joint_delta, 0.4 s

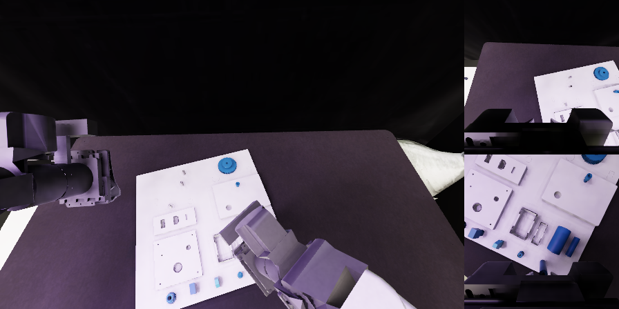R joints 38 81 51 -40 0 0, 209 -89 54, 28 20 -94, 61 -79 1, 35. L joints 0 88 79 -46 0 0, 368 250 167, 58 0 -82, -1 -100 -1, 33. Camera 166 -20 565, 58 -2 -81, -7 -100 -3

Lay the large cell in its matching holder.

R476513611420521552514 L500500500500500500499
